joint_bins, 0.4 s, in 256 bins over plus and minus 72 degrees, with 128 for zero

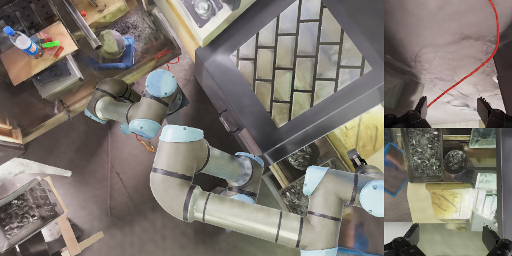R joints 45 -126 111 -95 -71 -40, 375 -342 758, 46 1 -89, 1 100 2, 88. L joints 216 44 73 -211 -136 76, -91 503 -305, 55 46 -70, -72 69 -11, 72. Camera -91 -95 1730, 9 14 -99, 85 -53 0

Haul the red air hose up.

128 128 128 128 128 128 255 122 139 105 126 134 141 210
